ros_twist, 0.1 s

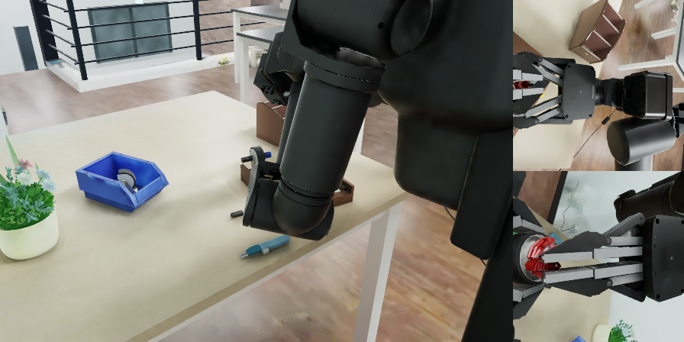R 329 -21 165, -32 88 -36, 94 34 0, 56. L 339 -29 220, 32 -70 -64, -91 -42 1, 9. Camera -322 627 551, 69 -54 -47, -62 -79 0

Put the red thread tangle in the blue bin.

right_twist: {linear: {x: 0.000, y: 0.000, z: 0.000}, angular: {x: 0.00, y: 0.00, z: 0.00}}
right_gripper: {position: 0.015}
left_twist: {linear: {x: -0.007, y: -0.008, z: 0.026}, angular: {x: 0.00, y: 0.00, z: 0.00}}
left_gripper: {position: 0.000}
